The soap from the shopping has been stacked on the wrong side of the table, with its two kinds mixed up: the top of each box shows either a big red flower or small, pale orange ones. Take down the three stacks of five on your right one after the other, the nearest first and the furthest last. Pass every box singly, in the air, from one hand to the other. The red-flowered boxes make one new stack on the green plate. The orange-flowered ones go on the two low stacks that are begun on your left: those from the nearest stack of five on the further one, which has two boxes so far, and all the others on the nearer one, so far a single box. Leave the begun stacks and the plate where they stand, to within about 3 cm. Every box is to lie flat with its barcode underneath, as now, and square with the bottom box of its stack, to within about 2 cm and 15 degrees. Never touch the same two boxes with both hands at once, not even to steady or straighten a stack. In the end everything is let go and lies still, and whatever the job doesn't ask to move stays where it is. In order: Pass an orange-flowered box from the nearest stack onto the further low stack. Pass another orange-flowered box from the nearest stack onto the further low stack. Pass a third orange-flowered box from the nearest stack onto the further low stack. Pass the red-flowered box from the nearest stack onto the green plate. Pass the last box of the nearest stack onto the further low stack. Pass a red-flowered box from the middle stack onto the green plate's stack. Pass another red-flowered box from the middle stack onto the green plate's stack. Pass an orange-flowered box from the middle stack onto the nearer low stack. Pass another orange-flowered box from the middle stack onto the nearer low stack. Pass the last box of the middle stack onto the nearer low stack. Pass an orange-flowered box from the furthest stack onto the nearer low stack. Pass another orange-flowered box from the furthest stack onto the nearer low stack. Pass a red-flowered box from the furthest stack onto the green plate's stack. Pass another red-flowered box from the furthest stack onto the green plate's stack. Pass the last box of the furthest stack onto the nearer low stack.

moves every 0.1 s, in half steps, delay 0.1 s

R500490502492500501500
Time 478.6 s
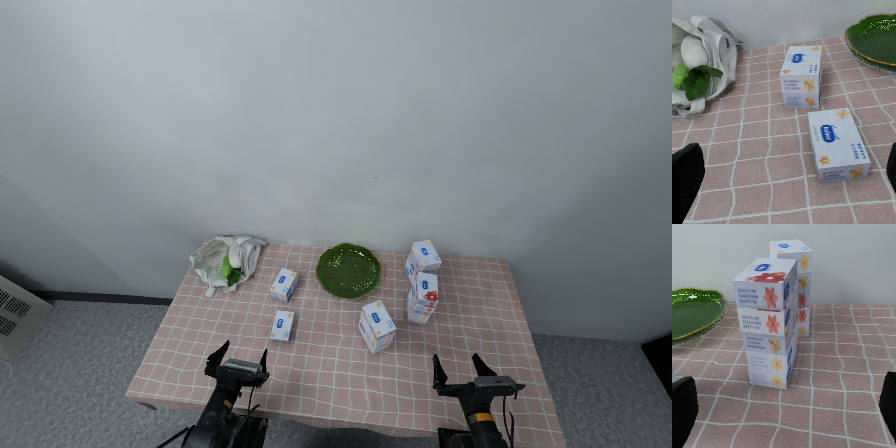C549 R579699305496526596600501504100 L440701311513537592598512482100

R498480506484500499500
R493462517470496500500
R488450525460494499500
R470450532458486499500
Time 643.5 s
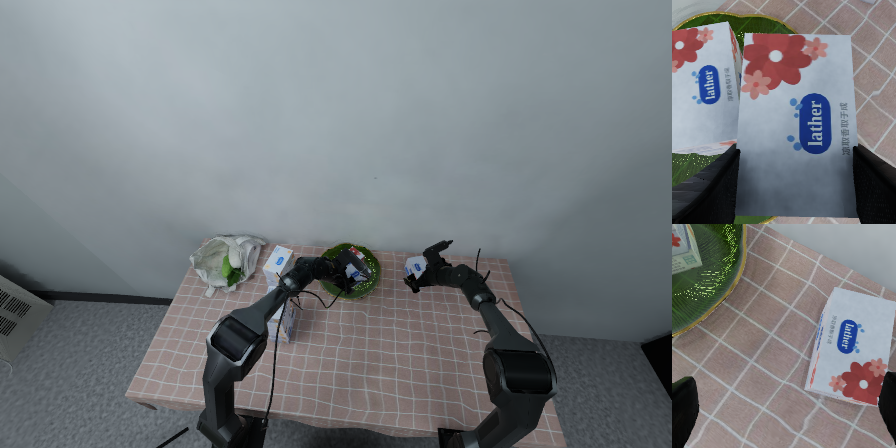C549 R572709372476582552591500542099 L511704367546582534559500420054

R556538528496532498500 L508478527504480496490
R546536523496526498500 L506478528504482496490
R540534519498522498500 L506478526506484496490
R535530515498518496500 L506476524506486496490
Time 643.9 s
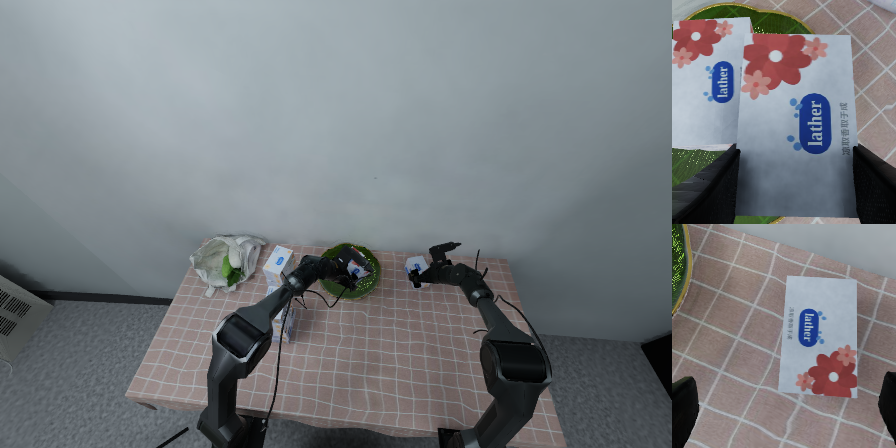C549 R576713375482583552596503528099 L512705369542583536568498426054

R531524514500514496500 L505474520506490496490
R527524512500510496500 L504472522508494495490
R521526512500506496500 L504472526508498495490
R519528513500502494500 L502474530510500497490
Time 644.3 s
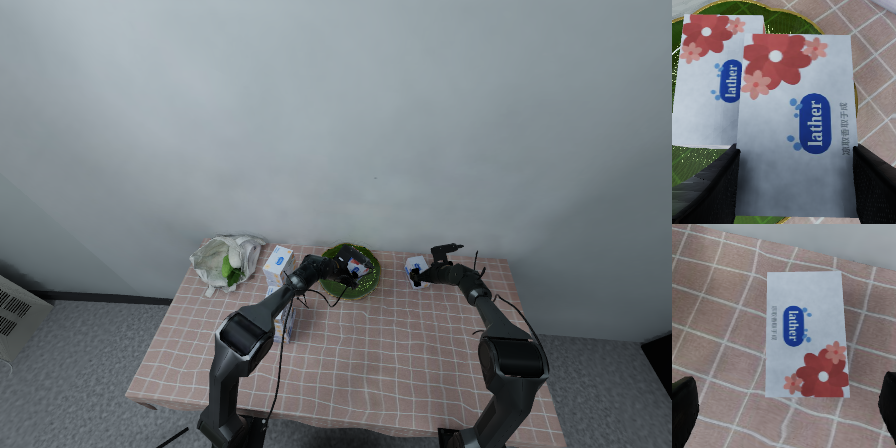C549 R578715376484584552597504523099 L512706371541583537570497429054

R517526513502502494500 L500474528510500497490
R517522511502502494500 L498474522508500497490
R515516509 L497472518508500497490
R514516505 L499472516506498498490
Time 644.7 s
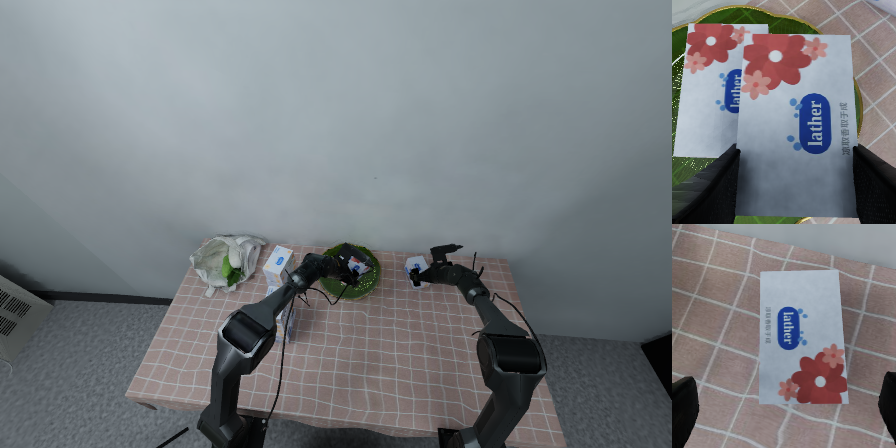C549 R578717377485584553597504522099 L512706372542583538570497429054

R514514505 L499472514506498498490
R514514505 L499472512506500498490
R514514505 L497472510506500498490
R512512503 L497476510506500498490
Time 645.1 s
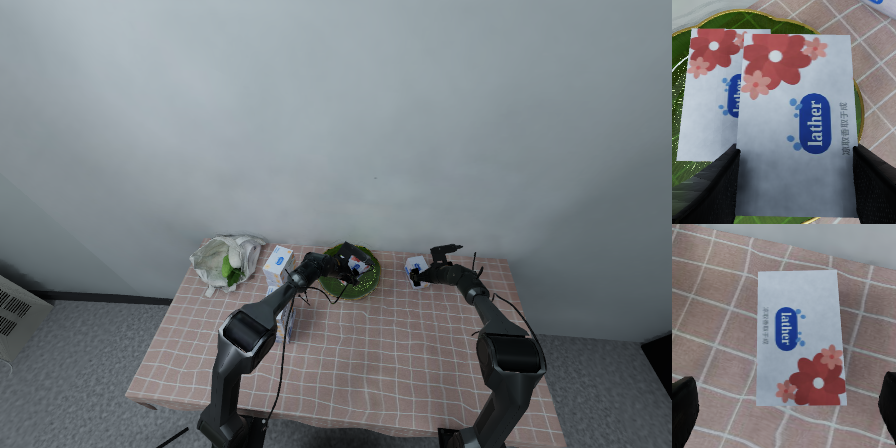C549 R579718377486584553597502522099 L513705373542582539570497429054

R508508501 L498482506
R506504500 L500484502
R506502500 L500488502
R504502498 L500490500
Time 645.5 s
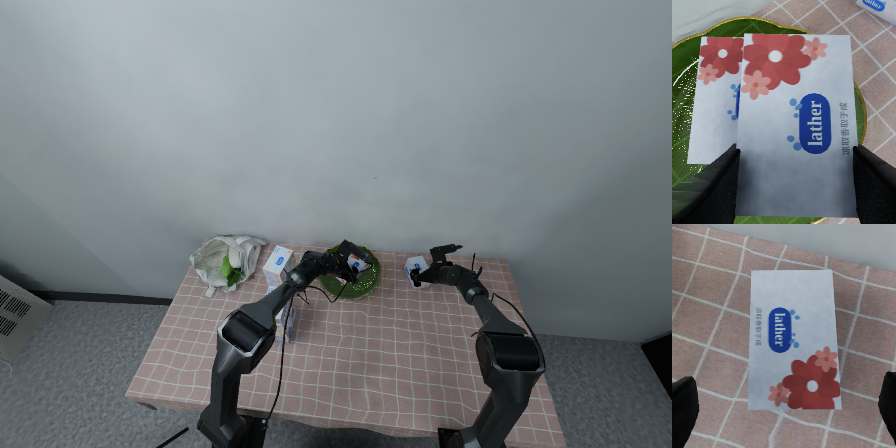C549 R580718378487584553598501522099 L512703374542581540571498429054

L500496500
hold
hold
hold
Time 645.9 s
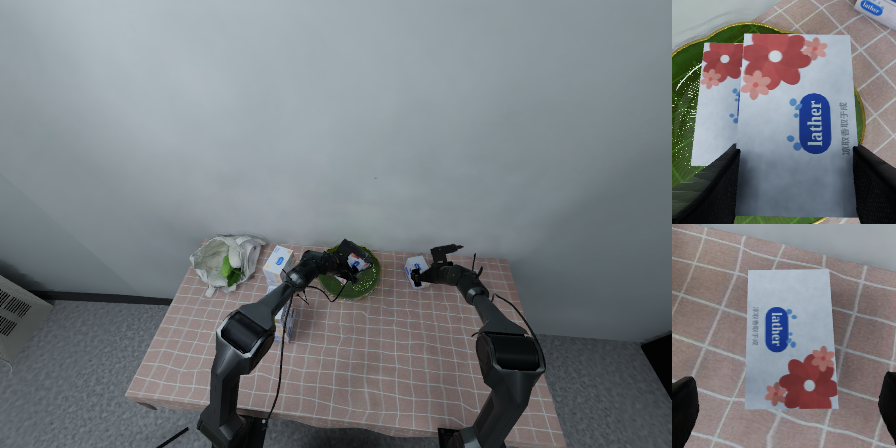C549 R580718378487584553598501522099 L512703374543581540570498429054

R500512502 L497502514
R498524504 L492502531
R499534508 L489508543
R497536508502500502500 L487518545
R495534508 L489530543496498502490
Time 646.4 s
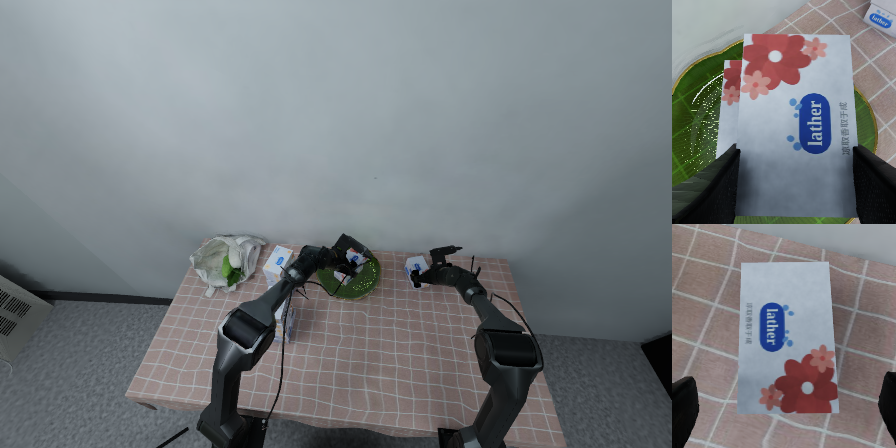C549 R580723379488584553598501522099 L511701381543580542571499429054

R495534510 L489534541
R495530510502500502477 L492534531
R495526510502500502477 L495530520
R495518508502500502488 L499526508
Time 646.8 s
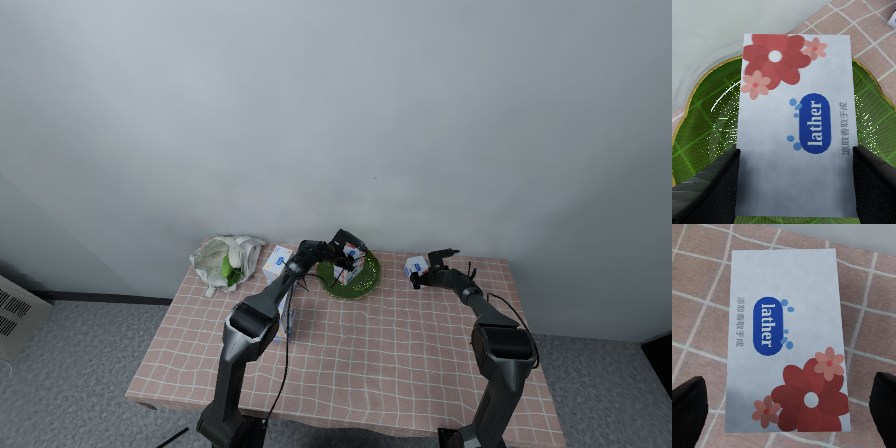C549 R580728380487583554598501521077 L509704386542580542571500430054

R494512506 L502522504498500500490
R494506504502498502460 L502518500498500500525
R494502502502498502460 L502516500498500500525
R496500500500498500460 L502516500498500500521
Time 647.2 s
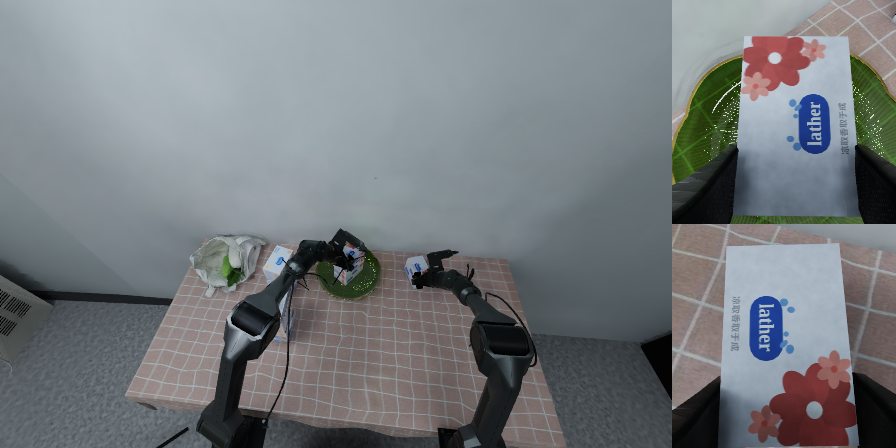C549 R580729381486583555598501522054 L509705387542580542571500430074

R496500500500500500460 L500518500
R496500500500500500460 L500518500
R496500500500500500460 L500518498
L498516498
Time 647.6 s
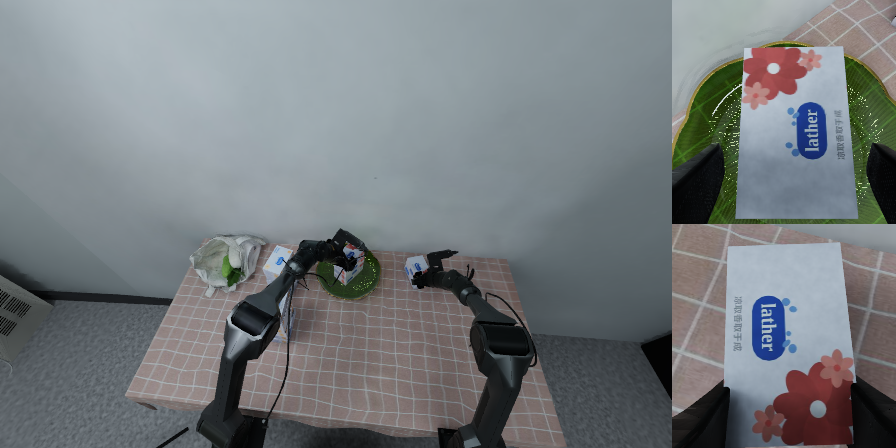C549 R580729381486583555598502522054 L509705387543580542571500429078

R496486500502498500490 L494500494
R496474498502494498490 L491486489
R487452491506484496490 L489470483502506502523
R475430486507472491490 L486454475504514504523
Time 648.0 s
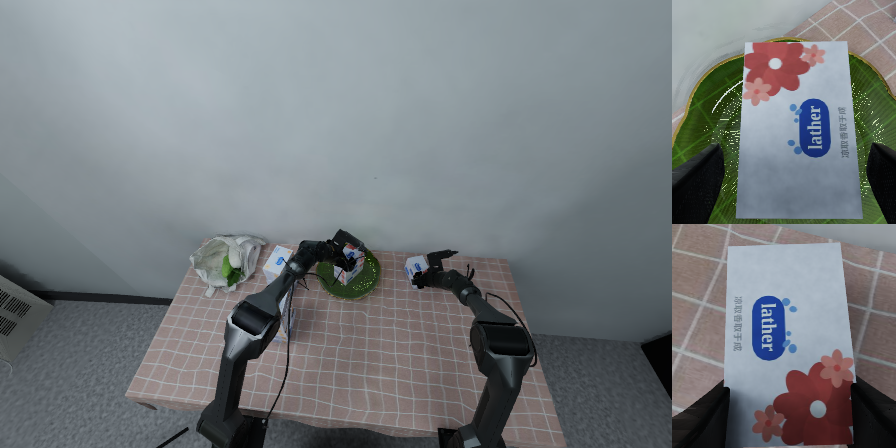C549 R580729380486583554597501523054 L509705387542580542571499430087

R460420479511464489490 L490446469510528505513
R452422473513460489490 L493446462513538507500
R443430466513460487490 L499450456515544507500
R437438463513458489490 L503454454517546507500
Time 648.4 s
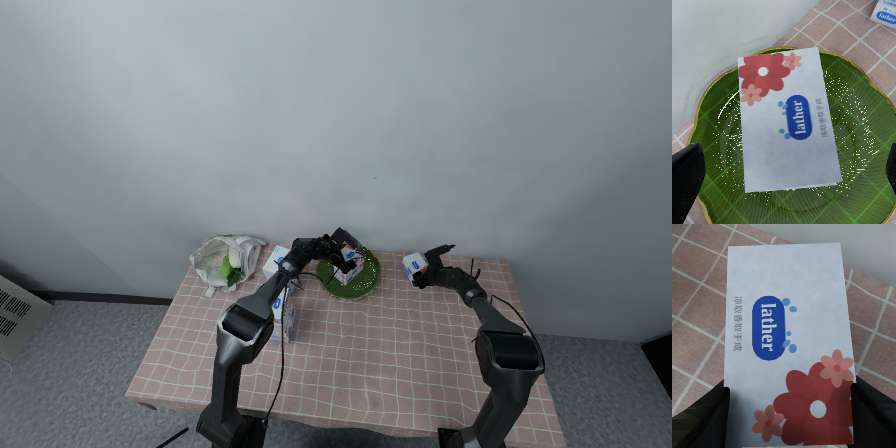C549 R575718377481581555591493542054 L507697383547578540558507419099

R433442461513458489490 L506456449517546507500
R433444461513458489490 L508458449517546509500
R431446461513460489490 L510462447517546509500
R431446461513460489490 L512464445517546509500
